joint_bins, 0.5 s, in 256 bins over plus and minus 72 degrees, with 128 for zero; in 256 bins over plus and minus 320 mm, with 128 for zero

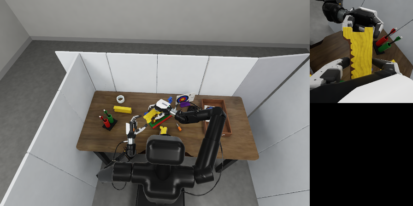R joints -93 -35 113 -13 35 -6 -42, 413 68 250, -23 75 -62, 65 59 48, 43, tips -5 109 185, -5 171 180, -14 122 115, -33 124 111, -52 127 109. L joints 6 25 -41 -28 4 0 54, 364 130 241, 46 -85 27, 65 52 55, 60, tips 9 100 185, 8 180 179, 17 124 115, 36 124 110, 55 128 108. Camera -186 30 1253, 57 1 -82, 1 -100 -1

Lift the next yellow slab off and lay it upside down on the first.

128 128 128 128 128 128 128 0 128 128 128 128 128 128 128 128 128 128 128 128 128 128 128 127 119 132 128 129 134 122 166 128 128 128 128 128 128 128 128 128 128 128 128 128 128 128
